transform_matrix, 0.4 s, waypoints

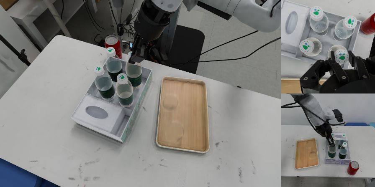R 450 -125 199, 23 -29 -93, -77 -63 0, 32. Camera 685 126 595, -34 -31 -89, -68 74 0
matrix: 0.590 -0.773 0.233 0.450 -0.718 -0.635 -0.286 -0.125 0.369 0.001 -0.929 0.199; gripper: 0.032

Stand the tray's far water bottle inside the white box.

matrix: 0.589 -0.773 0.235 0.450 -0.717 -0.634 -0.288 -0.127 0.372 0.001 -0.928 0.184; gripper: 0.051
